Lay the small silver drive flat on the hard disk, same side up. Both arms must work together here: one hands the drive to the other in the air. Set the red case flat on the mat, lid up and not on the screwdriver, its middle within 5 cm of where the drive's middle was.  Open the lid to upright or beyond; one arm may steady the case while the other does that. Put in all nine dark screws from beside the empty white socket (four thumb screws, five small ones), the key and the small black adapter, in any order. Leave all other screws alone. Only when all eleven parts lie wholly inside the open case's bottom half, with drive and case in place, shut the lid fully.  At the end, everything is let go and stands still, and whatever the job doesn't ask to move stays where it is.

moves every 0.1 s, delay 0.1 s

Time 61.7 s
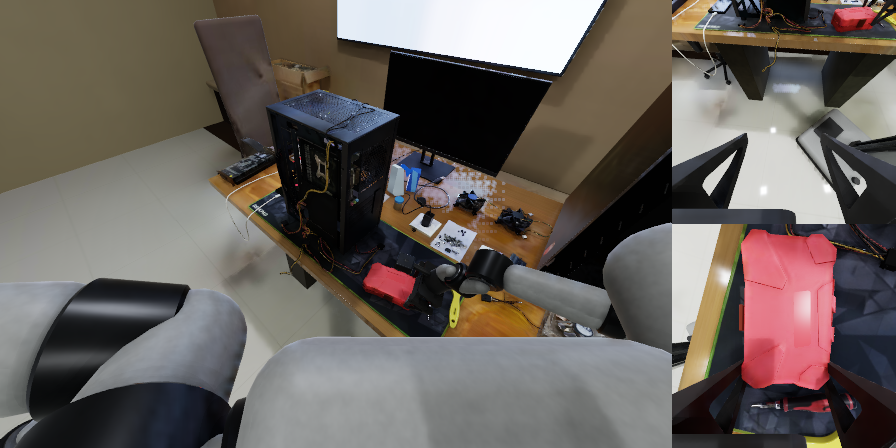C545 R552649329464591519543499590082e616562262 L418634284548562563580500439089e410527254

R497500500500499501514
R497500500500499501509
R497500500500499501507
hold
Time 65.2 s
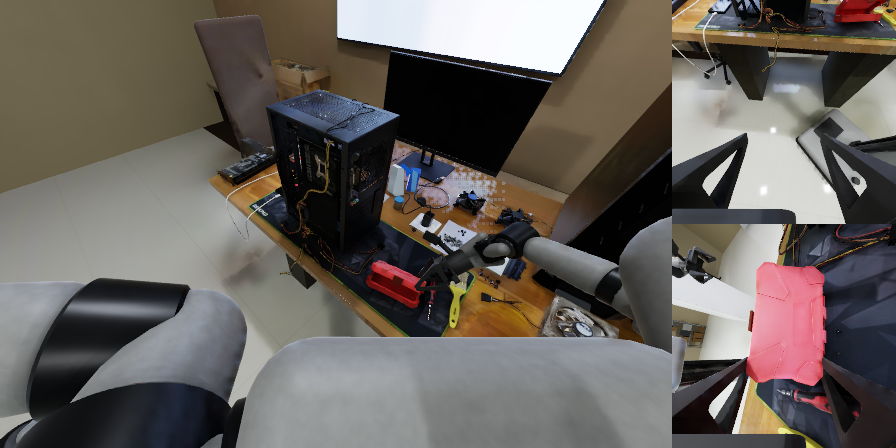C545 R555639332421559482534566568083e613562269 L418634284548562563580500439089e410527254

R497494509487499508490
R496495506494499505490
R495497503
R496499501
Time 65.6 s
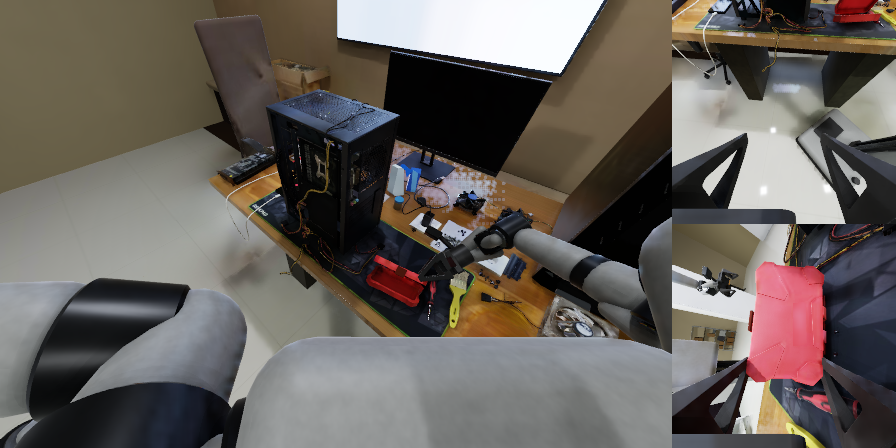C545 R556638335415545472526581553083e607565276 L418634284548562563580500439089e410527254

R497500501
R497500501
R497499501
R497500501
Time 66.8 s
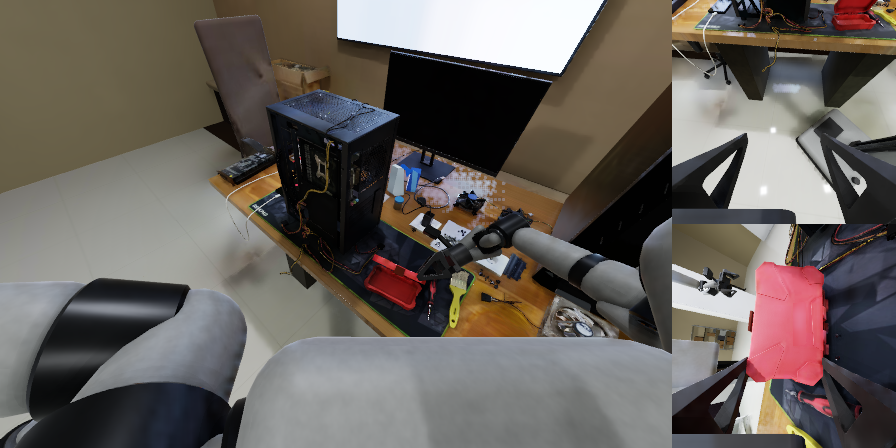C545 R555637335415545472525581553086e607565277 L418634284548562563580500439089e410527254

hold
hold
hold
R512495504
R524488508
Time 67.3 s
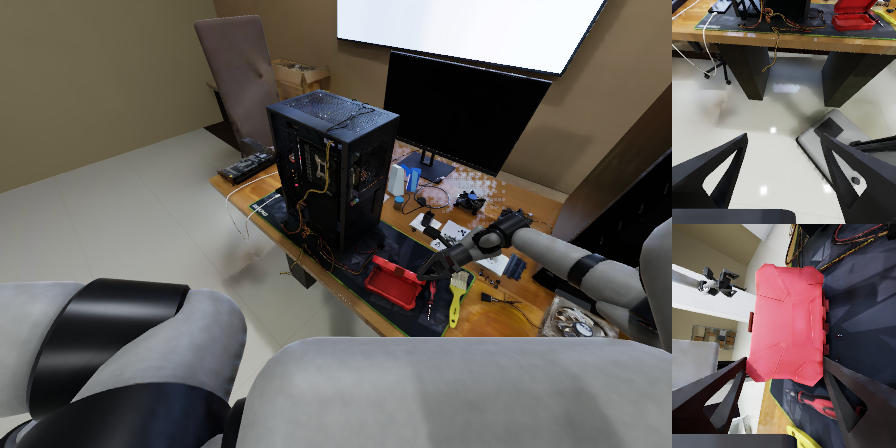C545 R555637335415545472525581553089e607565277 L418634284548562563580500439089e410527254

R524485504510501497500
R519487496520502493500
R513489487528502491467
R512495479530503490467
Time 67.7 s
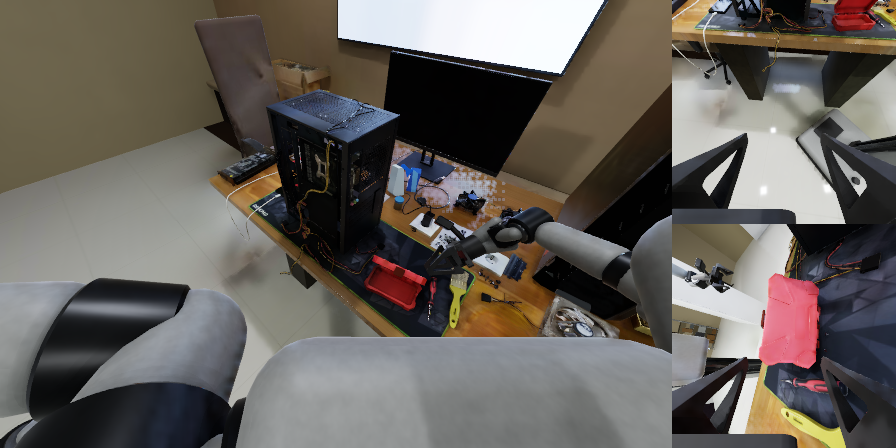C545 R561630337418554483529566569083e614557270 L418634284548562563580500439089e410527254

R512496475531503490480
R513495476531503489500
R510496478532503488500
R507498479532503489500
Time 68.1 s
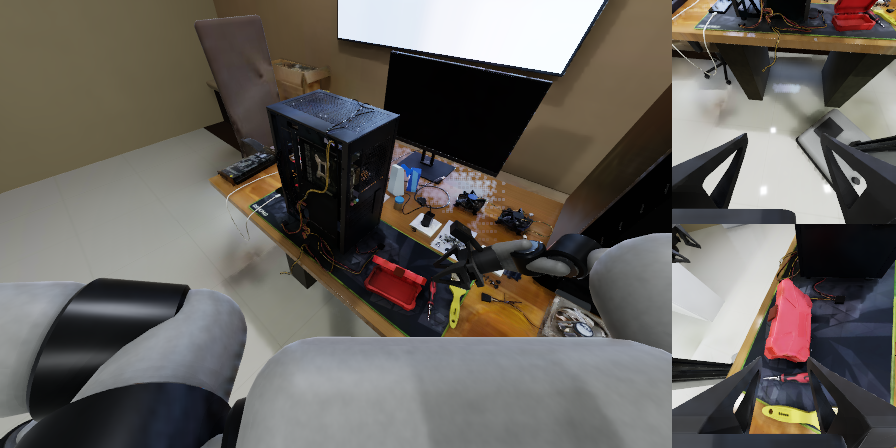C545 R563625332426565518539519590055e624540257 L418634284548562563580500439089e410527254

R500505481531503490500
R495508486532503490500
R490508489528502492500
R489508489523502494500
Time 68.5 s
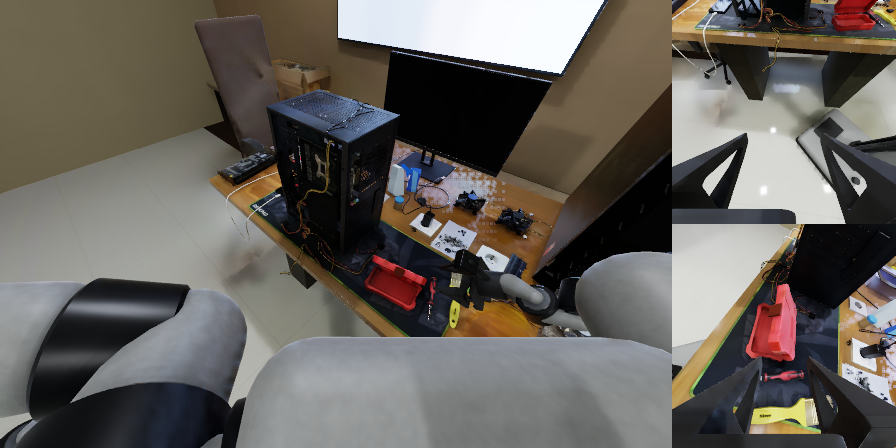C545 R563625327437558551541469586055e624534254 L418634284548562563580500439089e410527254

R485511503515501496500
R480517511506500499500
R478517517
R482516519
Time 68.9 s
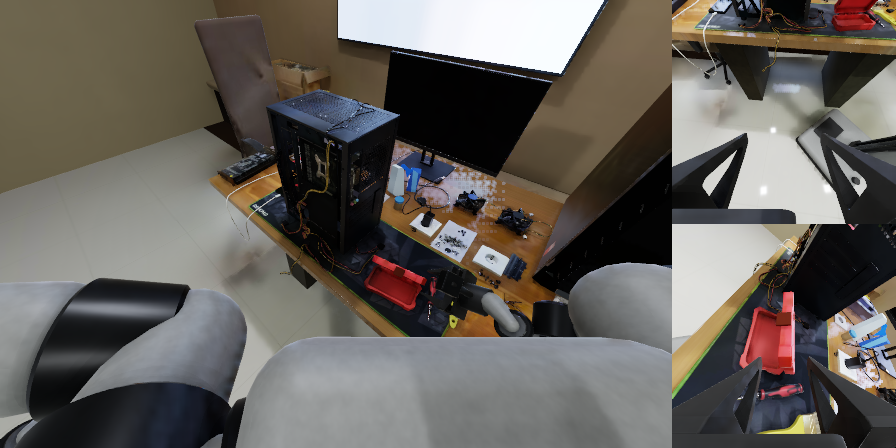C545 R556629328440550562540452578055e624545252 L418634284548562563580500439089e410527254

R489511510
R495505502e497506503
R501503499500500499465e499498504
R501500502501500499465
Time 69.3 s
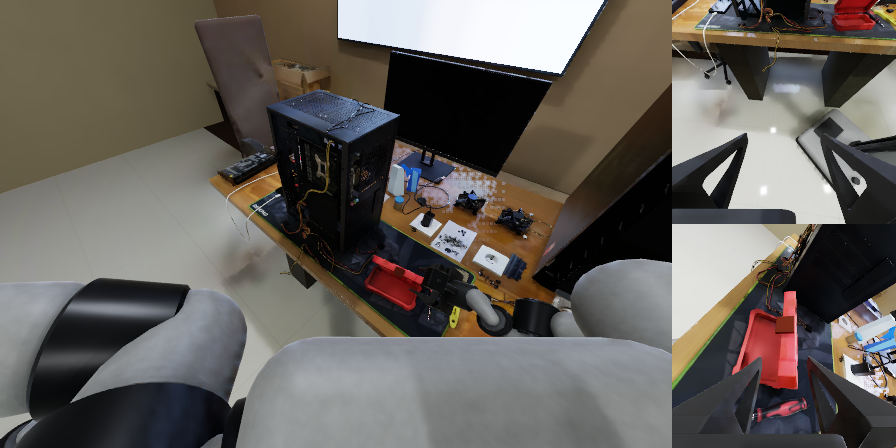C545 R552633331440550562541452578055e622553251 L418634284548562563580500439089e410527254

R501499504501501500479
hold
hold
hold
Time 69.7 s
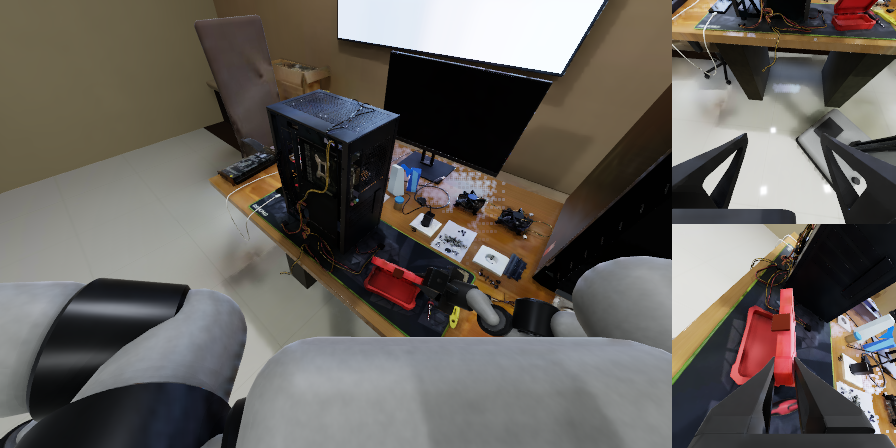C545 R552633332440550562540452578022e622553251 L418634284548562563580500439089e410527254

hold
R501499502495500502500
R503498505491500505500
R506496509486499507500
R509496511482499508500
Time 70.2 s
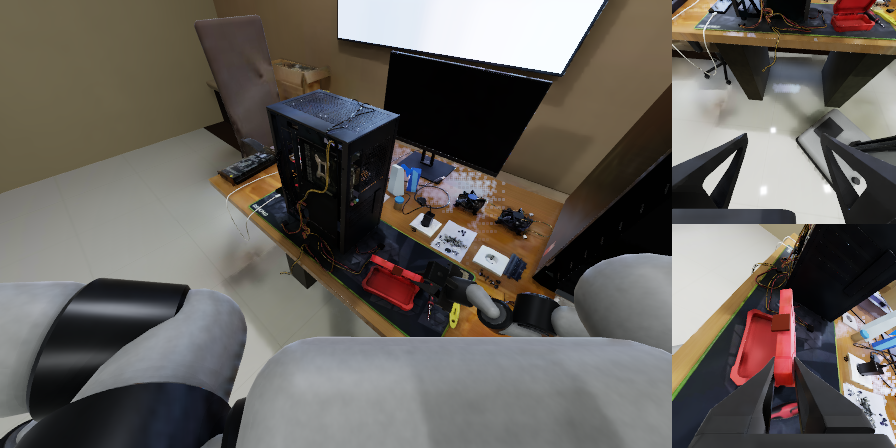C545 R552632333437552558544462582022e622552252 L418634284548562563580500439089e410527254

R510496514481499509500
R510497514482500509500
R510500515482501509500
R509500515481500509500
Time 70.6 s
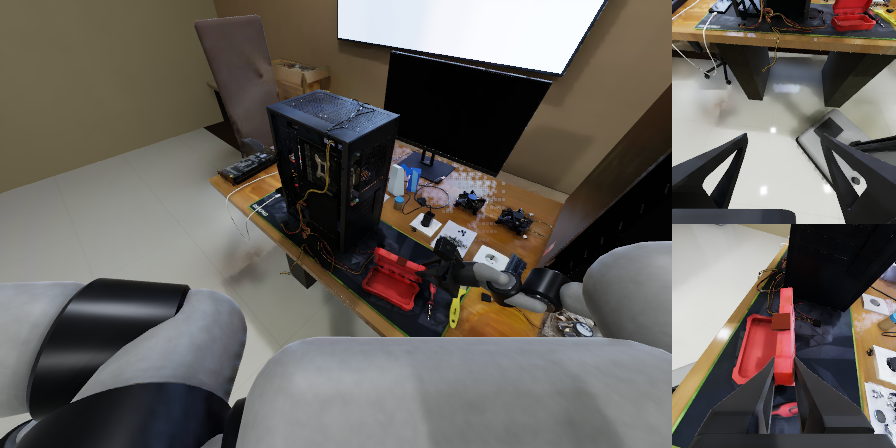C545 R555630338429557542546492588021e622550255 L418634284548562563580500439089e410527254

R508501515481500509500
R507501515481500510500
R505501513485500509500
R503500511489500507500
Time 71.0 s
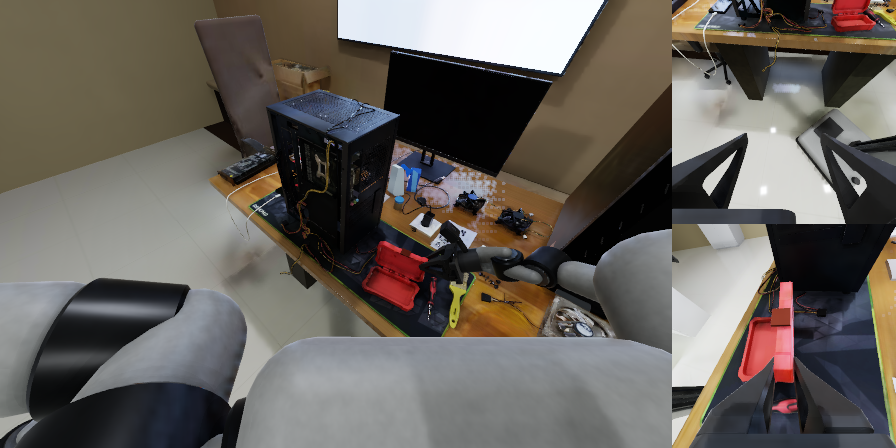C545 R559632343422557526545522586021e621554259 L418634284548562563580500439089e410527254

R500500506495500504500
R500498504
R501499502
hold
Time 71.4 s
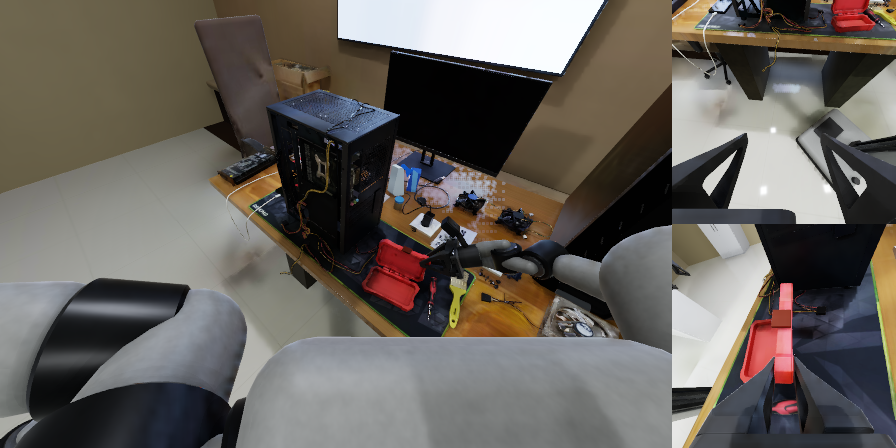C545 R559632345419555522544530585021e619556261 L418634284548562563580500439089e410527254

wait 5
R500501500500500500520
R500501500500500500520
R500501500500500500511
hold
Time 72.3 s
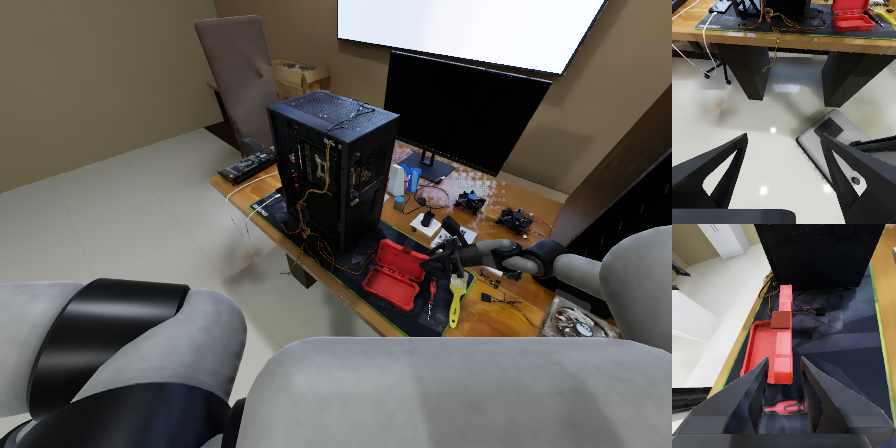C545 R559632345419555522544530585039e619556261 L418634284548562563580500439089e410527254

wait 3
R510494497
R520487494
R535485480502494495500
R539485467504487493500
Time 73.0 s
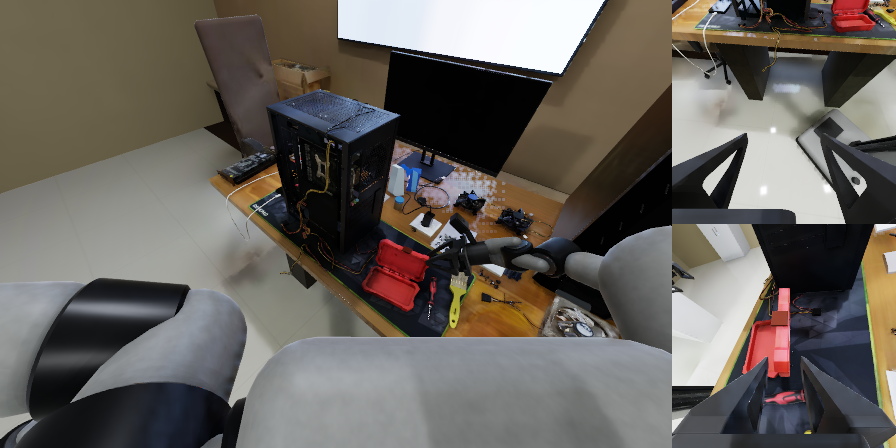C545 R563629345419554523544530584039e621553260 L418634284548562563580500439089e410527254

R538490454505479490500
R536496446506475488500
R531499441507473488480
R530502440507473488480
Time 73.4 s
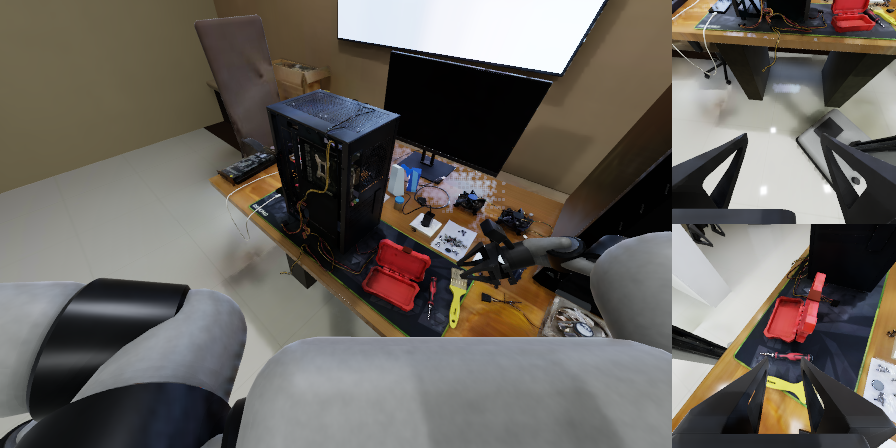C545 R578620328422562505517514598034e624533256 L418634284548562563580500439089e410527254

R524509437506473488490
R520513437506472488500
R515516438507473488500
R512517438507474489500
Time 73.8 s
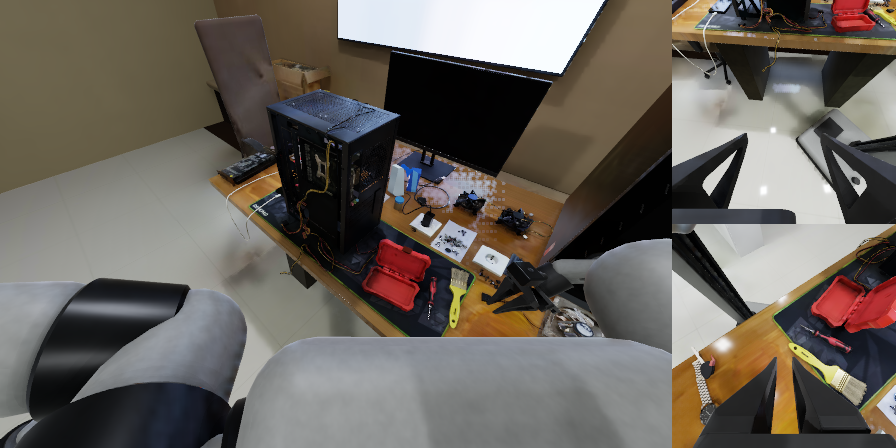C545 R586622307434574485482503598018e623522255 L418634284548562563580500439089e410527254

R511516438507474490500
R512516440508474489500
R512515440508473489500
R511515441508474489500
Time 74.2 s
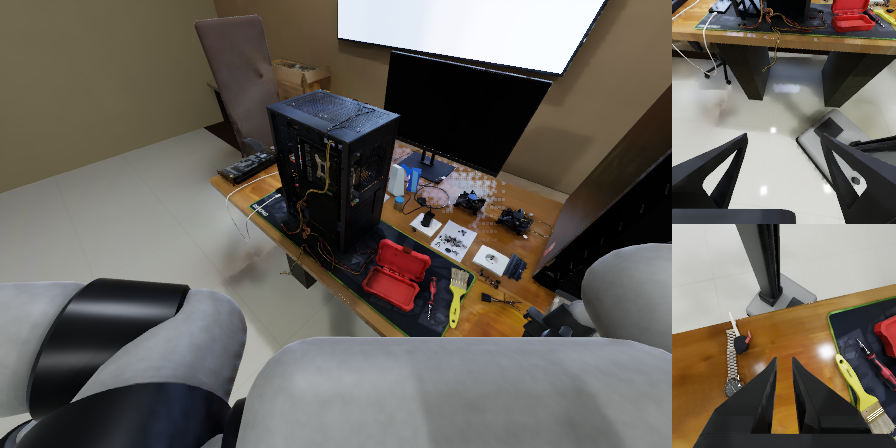C545 R592630279458587472441498580018e620512255 L418634284548562563580500439089e410527254

R511515446507476490500
R509515449506478492500
R506520470504487495500
R501525486501496498500
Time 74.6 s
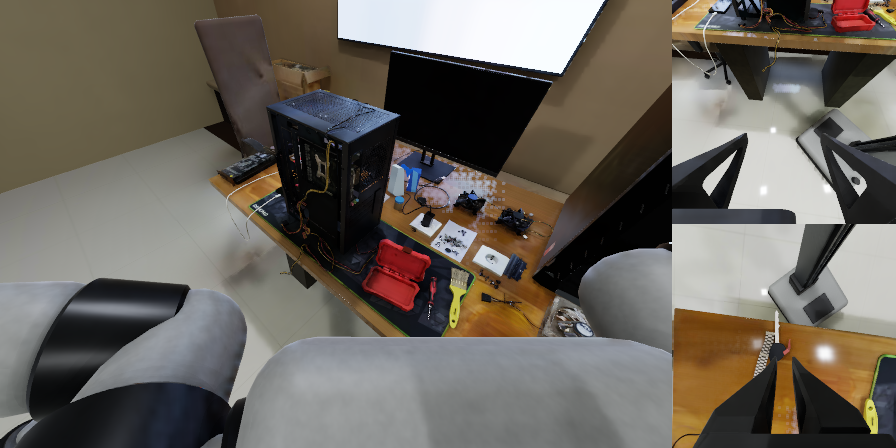C545 R596636258480593470417500556018e618507255 L418634284548562563580500439089e410527254

R498518498e508519495
R499508497e504510494
hold
hold
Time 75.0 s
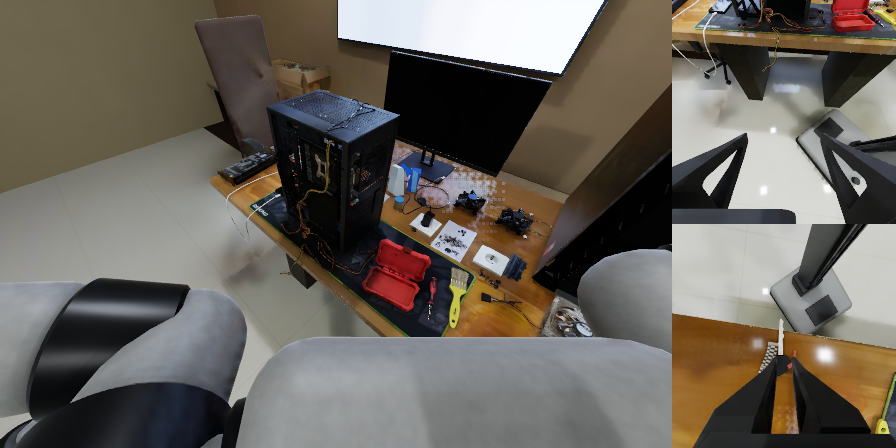C545 R595641256481594471417500555018e619512254 L418634284548562563580500439089e410527254

hold
hold
R500511496
R500521492500502500500
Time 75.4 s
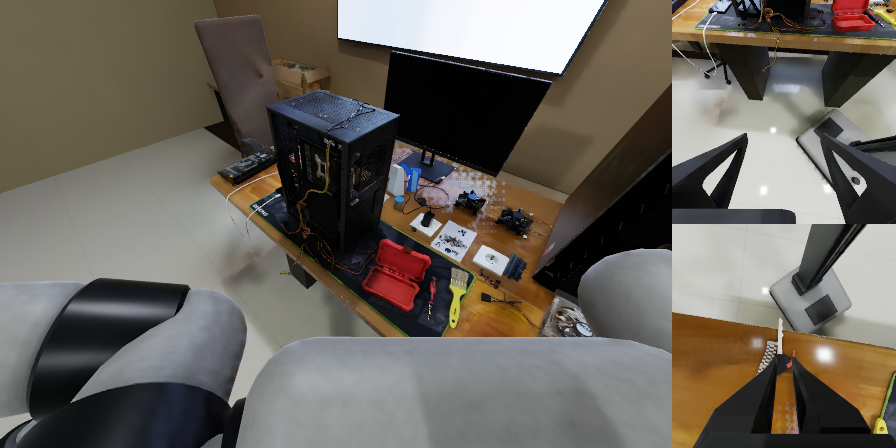C545 R595642256481594471416500555018e620513254 L418634284548562563580500439089e410527254

R498525490
R497523490499502501500
R497519494
R498516498
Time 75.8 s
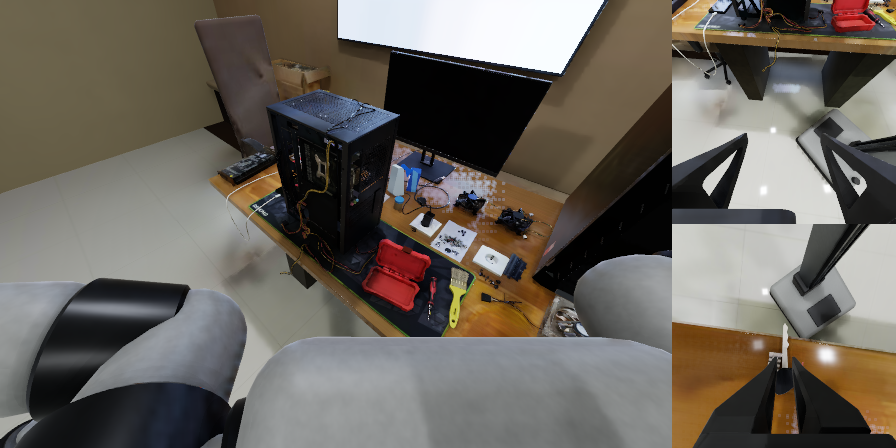C545 R595650253480594471418500557018e622520253 L418634284548562563580500439089e410527254

R499509500
R499504498
R500503498500500500495
R500502498500500500495
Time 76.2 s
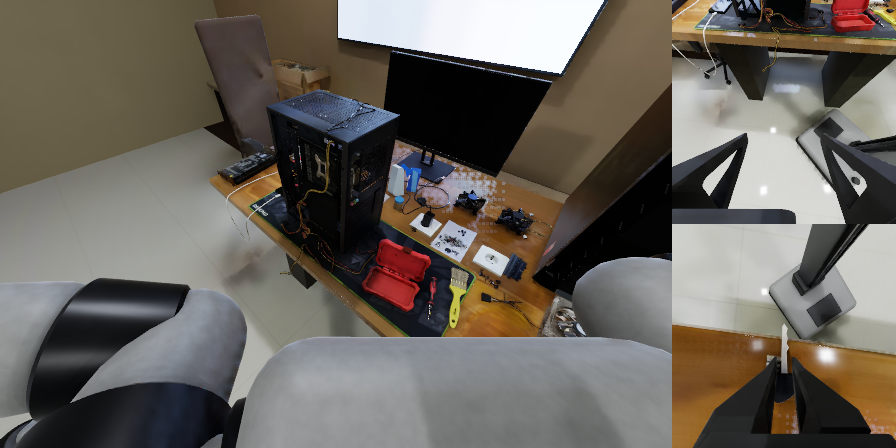C545 R595652253480594471418500557018e622523253 L418634284548562563580500439089e410527254

R499502498500500500492
R498502499500501500493
R498503499500501500494
R498503499500500500495
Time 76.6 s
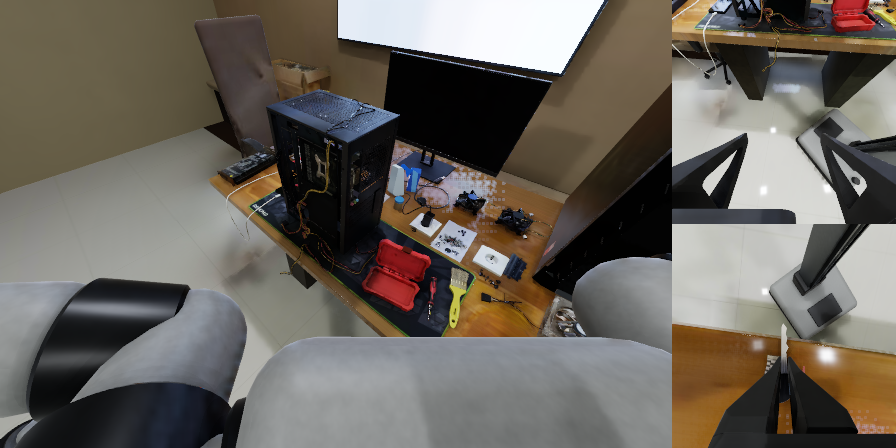C545 R595652253480594471418500557008e622523253 L418634284548562563580500439089e410527254

R498502499500500501495
R499502499500501501495
R498502499500500500505
R499502498
R499502499
R500502499
R499502499
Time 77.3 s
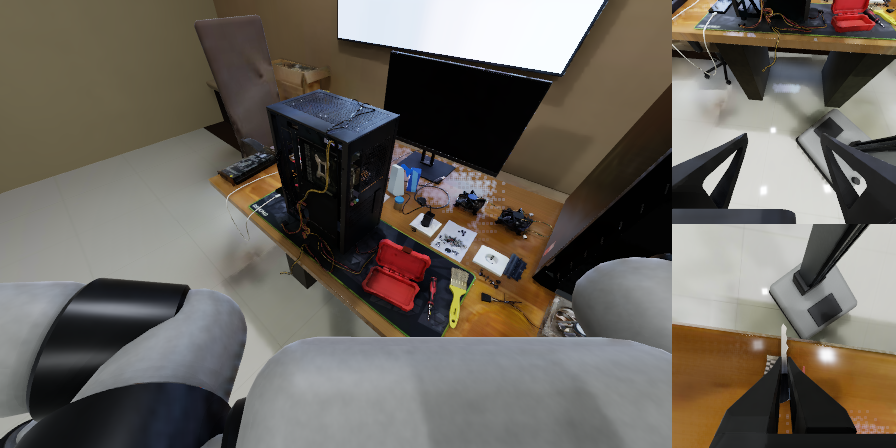C545 R595652253480594471418500557007e622522253 L418634284548562563580500439089e410527254

R499502499
R500502499
R500502499
R499502499
R499488499
R499473499
R497462515500506500500
R493461531501512499500
R483476548501517499500
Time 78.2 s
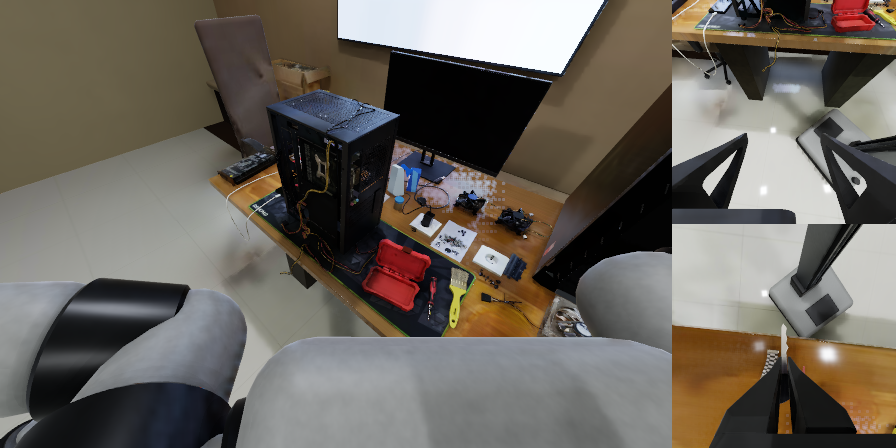C545 R593642256478593472421501562007e620515254 L418634284548562563580500439089e410527254

R479492557501521499500
R474500563502522501500
R472500560501522501500
R474500562501522500500
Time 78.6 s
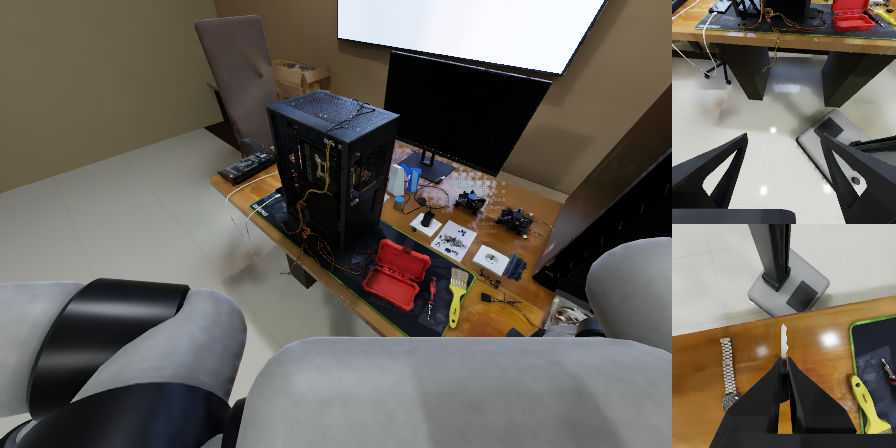C545 R585638275472593478440501580007e620514253 L418634284548562563580500439089e410527254

R472500562501522501500
R472500562501522501500
R471499562501522501500
R465499558501523501500
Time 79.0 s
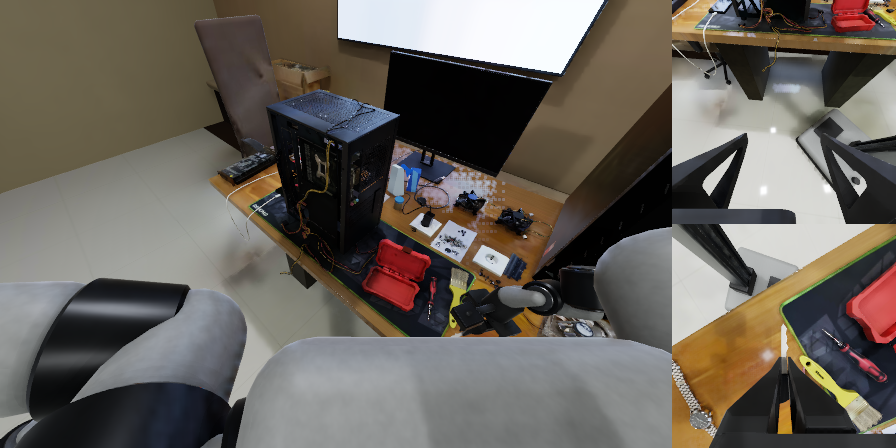C545 R574639302468594490473501596007e623528255 L418634284548562563580500439089e410527254

R459499555501523502500
R447500542501523502500e487547523
R438500534502523502500e480548528
R434499527502521502500
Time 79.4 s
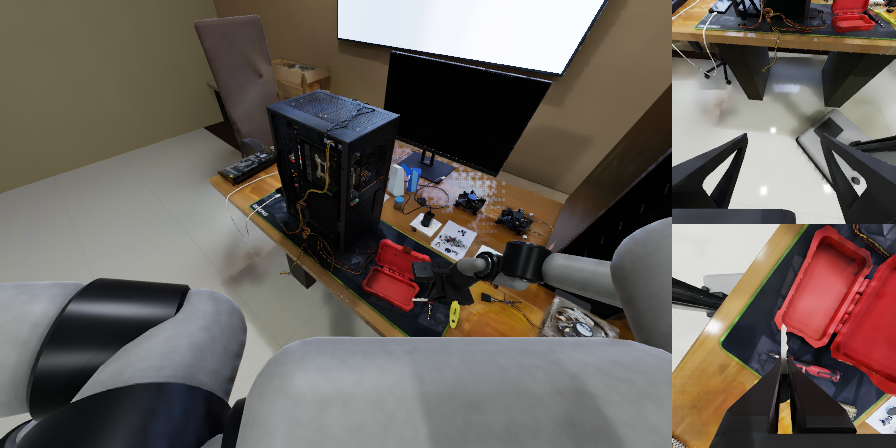C545 R558640321468595501509502600007e620548261 L418634284548562563580500439089e410527254

R435500524502520502500
R456511519502512502500
R474524515501506502500
R497530508500503499500
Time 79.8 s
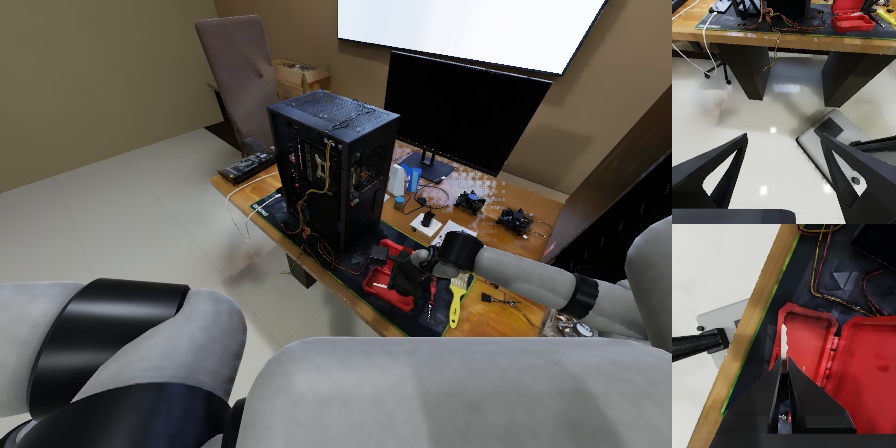C545 R537641330466594510530500595007e610566270 L418634284548562563580500439089e410527254

R498524503
R499512502
R498504500
hold
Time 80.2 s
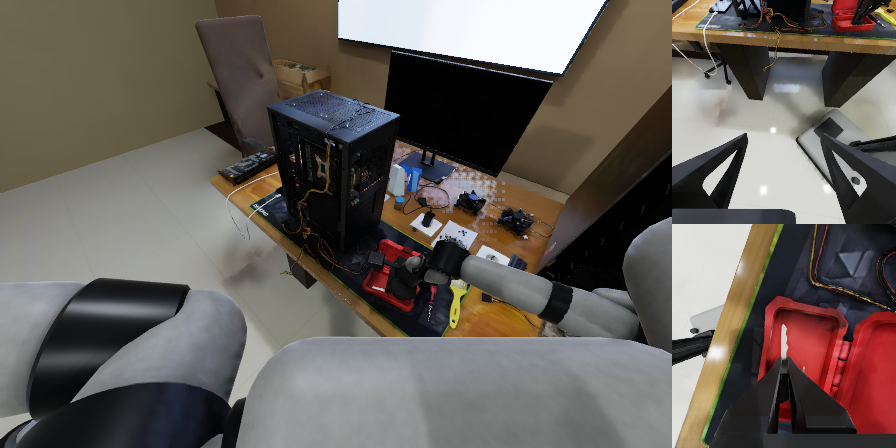C545 R537650332468594511533500594007e606571270 L418634284548562563580500439089e410527254

hold
hold
R500501500501500500514
R501501500500500500510
R501502500500500500505
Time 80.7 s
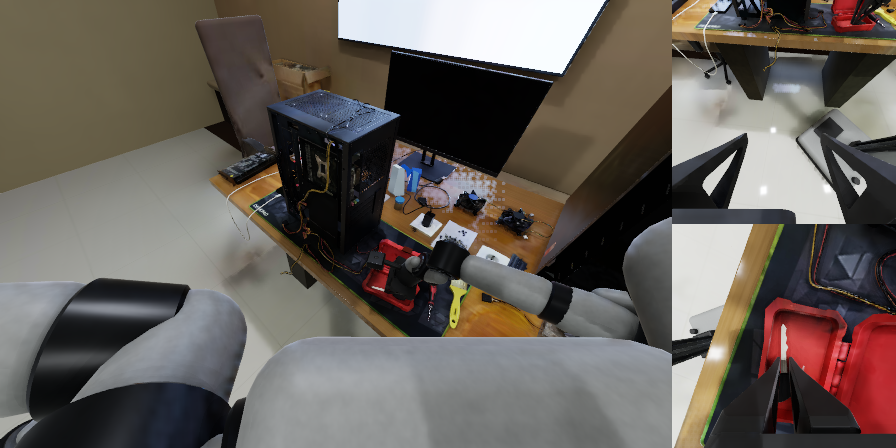C545 R537650333468594511533500594014e606571270 L418634284548562563580500439089e410527254

hold
hold
hold
R500488496
R499475493
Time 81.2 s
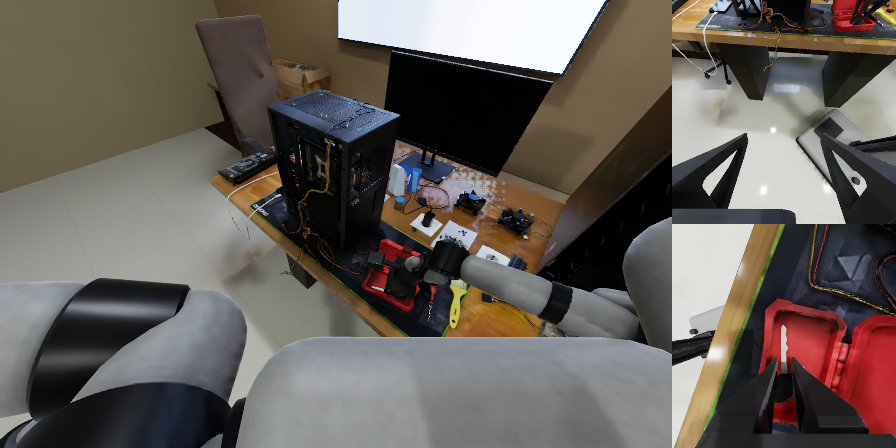C545 R536650333467594512533500594017e606571270 L418634284548562563580500439089e410527254

R514467495500502499500
R530465500500504498500
R553479509499507496500
R563493512498508495500
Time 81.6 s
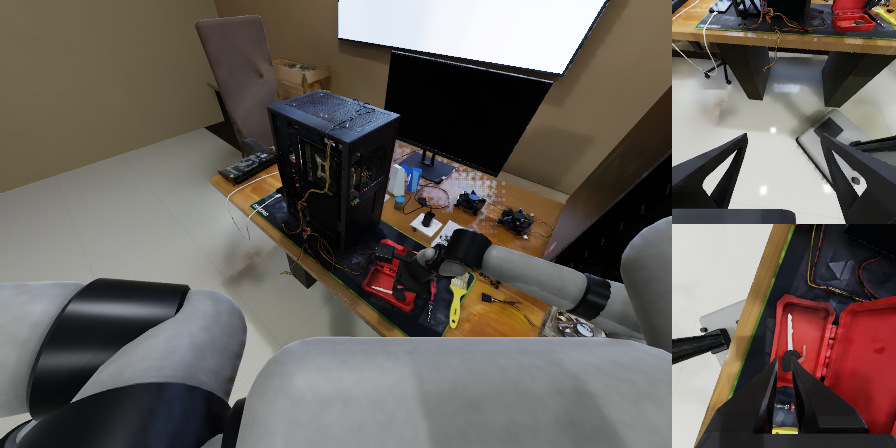C545 R542638330468594511536501593017e612563268 L418634284548562563580500439089e410527254

R567501510497509495500
R566503506496509496500
R564502498496509497532e514465489
R564501491497508497532e513461488
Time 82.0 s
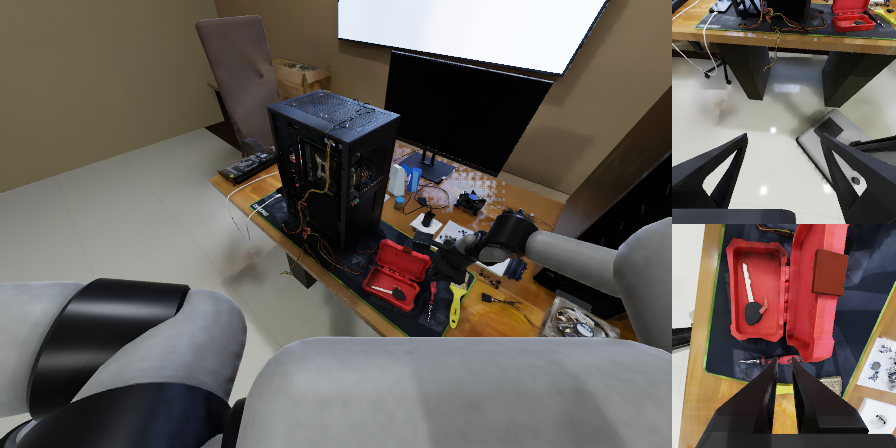C545 R567636335473596512547502589023e619551263 L418634284548562563580500439089e410527254

R565498484498509495519
R563497477497509495500
R561499470497508495500
R562499469497508495500
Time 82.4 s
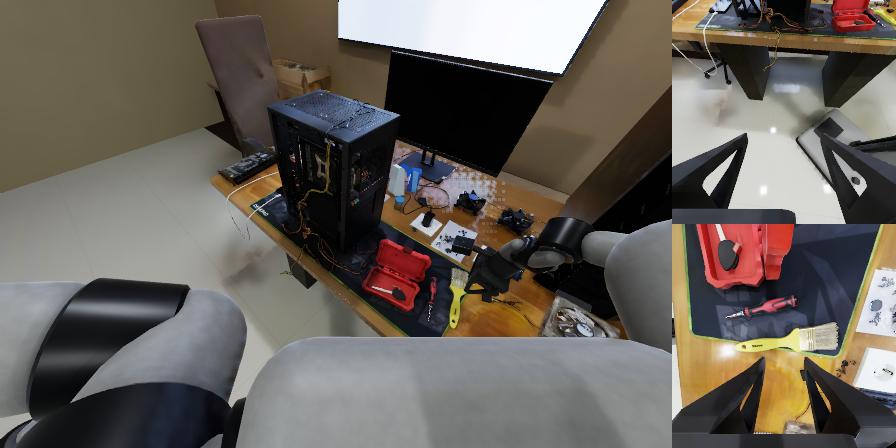C545 R587635329477597510555504583047e623536258 L418634284548562563580500439089e410527254

R561498468497509495500
R560499467497509496500
R559498468497509496500
R560497468497509496500
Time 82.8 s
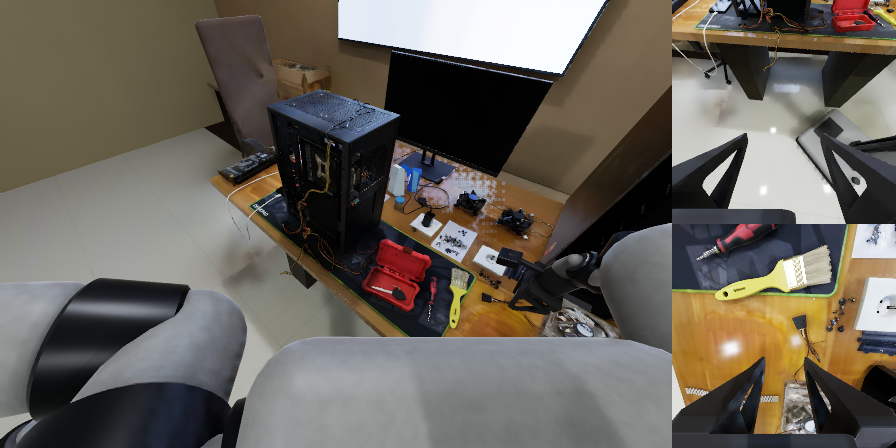C545 R613634316483598510565503576047e622519254 L418634284548562563580500439089e410527254

R558497468497508496500
R557497468497508496500
R555497468497509497500
R555498468496509497500
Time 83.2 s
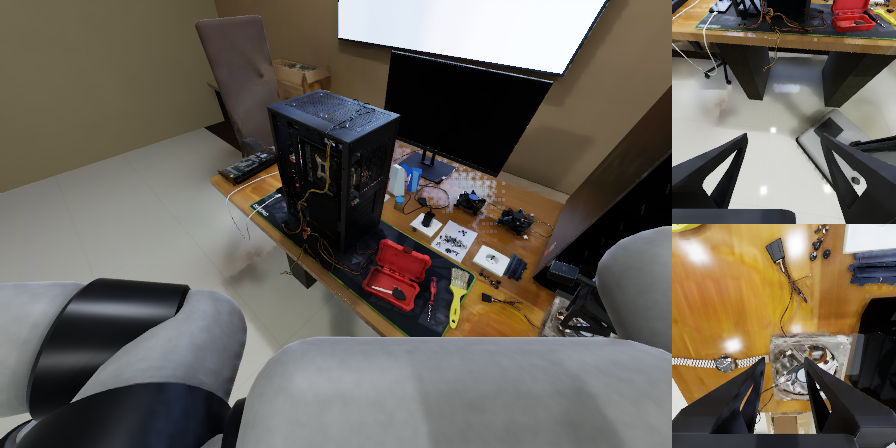C545 R637633304490599509574502567047e620512253 L418634284548562563580500439089e410527254

R555498468496508497500
R554498468497508498500
R551504469497508498500
R548510472497507498500
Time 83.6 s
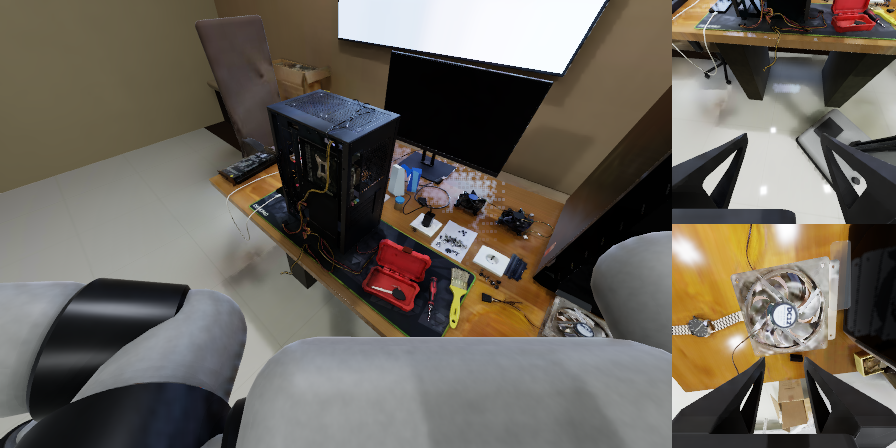C545 R660631292495600505581501558047e620513253 L418634284548562563580500439089e410527254

R526523487499504500500
R508533497
R497523505
R495511501
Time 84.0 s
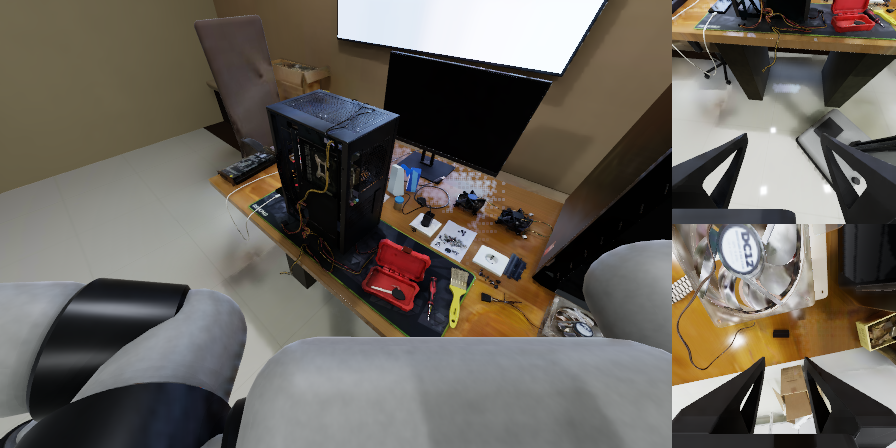C545 R671639286497600504584501554047e622521254 L418634284548562563580500439089e410527254

hold
hold
hold
R501511501499502500500
R501523501499503500500
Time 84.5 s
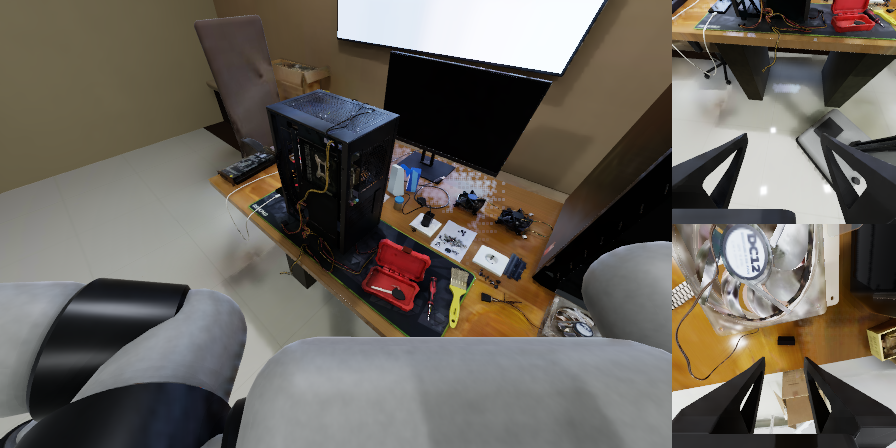C545 R671641286496600503585502553047e623524254 L418634284548562563580500439089e410527254

R496528502
R493529498499502501500
R497524498
R499520502
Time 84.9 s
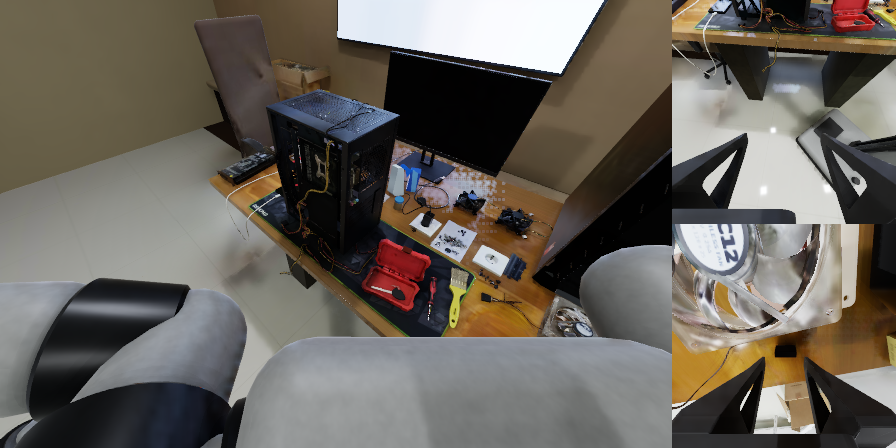C545 R670649286496600502586503551047e624531254 L418634284548562563580500439089e410527254

R499513501
R498507500
R499503500501500500495
R500502500501500500495
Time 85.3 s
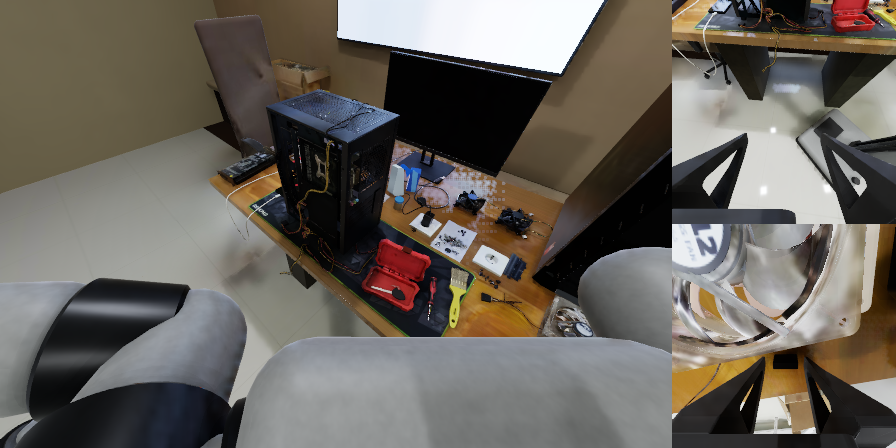C545 R670653286495600503586503551046e624535254 L418634284548562563580500439089e410527254

R500502500500500500492
R500501500500500500492
R499502501500500500492
R499502501500500501492
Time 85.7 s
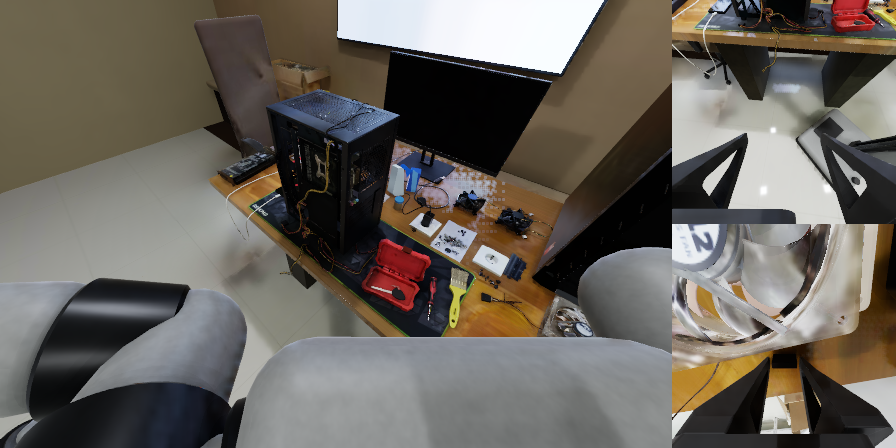C545 R670653286496600503586502551036e624535254 L418634284548562563580500439089e410527254

R499501500500500501492
R500501500500500500492
R500501499500500500492
R500500499500500500495
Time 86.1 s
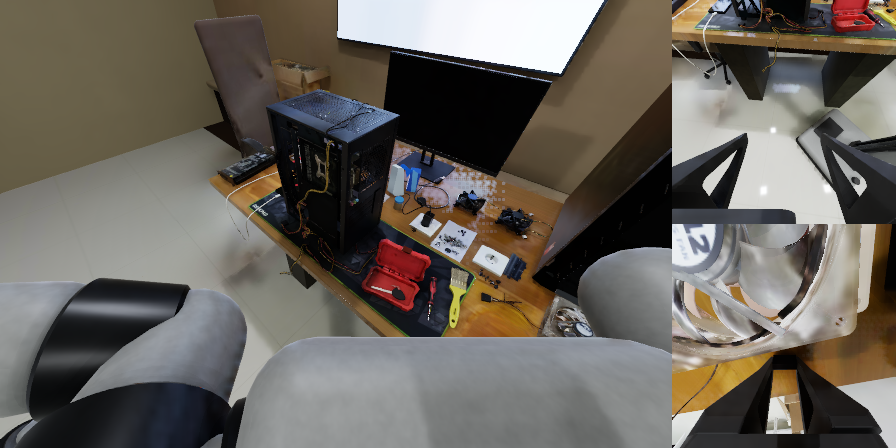C545 R670653287496600503586502551026e624535254 L418634284548562563580500439089e410527254

R500500500500500500495
R500501500500500500506
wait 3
R500486500
R500472500
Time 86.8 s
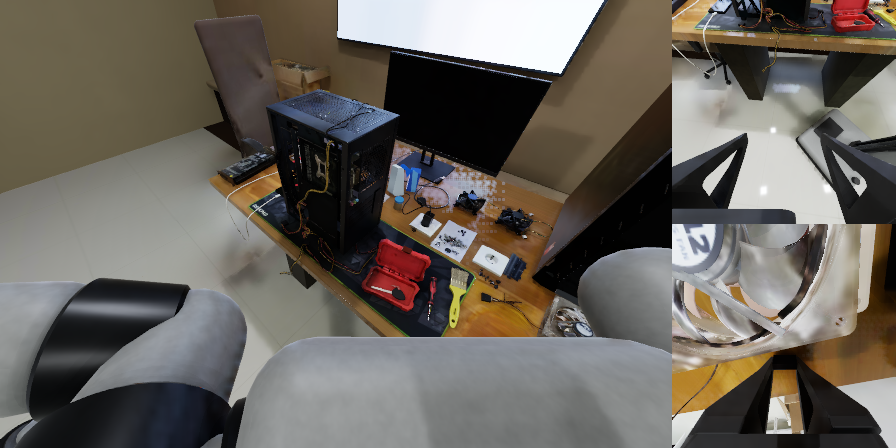C545 R670652286496600503586502551026e624533254 L418634284548562563580500439089e410527254

R501451504
R499438510503499499500
R479454522507497502500
R459476530509495505500
